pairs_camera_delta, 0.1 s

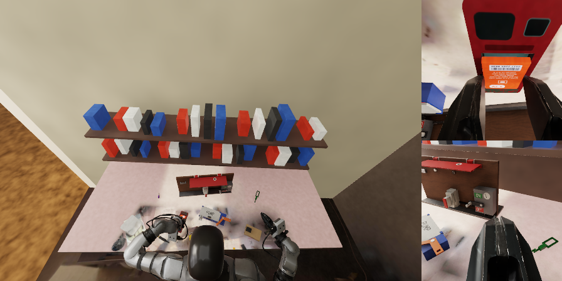R 265 378 812, -50 -59 64, 86 -34 37, 0. L -171 462 932, 11 28 95, -96 -21 18, 33. Camera 1021, 3 -70 -72

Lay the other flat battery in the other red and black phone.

R: position x=+0 y=+0 z=+0 rotation rx=+0.1 ry=+0.0 rz=+0.1 | L: position x=-1 y=+0 z=+0 rotation rx=+0.3 ry=+0.0 rz=+0.1 grip=+13
